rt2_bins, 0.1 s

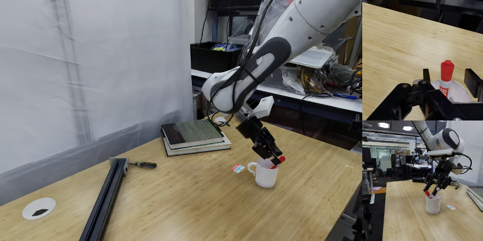R 461 -95 114, -72 -16 -68, -22 98 0, 51. Camera 285 643 573, 56 -71 -42, -79 -62 -1

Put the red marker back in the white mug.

0 134 129 146 132 114 128 0
